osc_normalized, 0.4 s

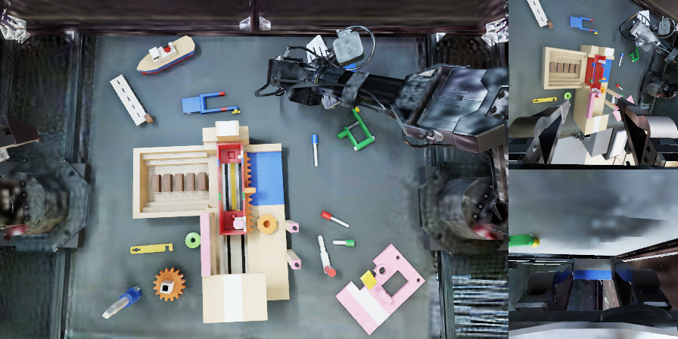R 303 -218 43, 22 -84 -50, 97 25 0, 40. L 59 255 393, 12 -49 -86, 19 -84 50, 61. Camera 0 1 699, 12 0 -99, 1 -100 0

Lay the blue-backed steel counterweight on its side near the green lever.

[-0.001, -0.001, -0.063, 0.000, 0.000, 0.000, 1.00, 0.000, 0.000, 0.000, 0.000, 0.000, 0.000, -1.00]
